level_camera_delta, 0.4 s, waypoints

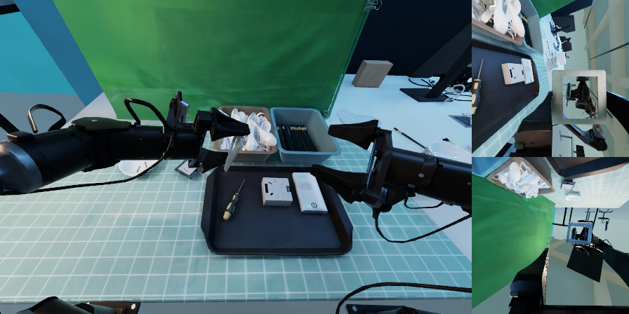R 170 215 221, -81 17 56, -54 14 -83, 99. L 0 233 253, 93 25 27, 30 -94 -14, 88. Camera 521, 2 73 68, 100 -2 0

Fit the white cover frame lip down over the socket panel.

R501500496500500500501 L445576556516510548493
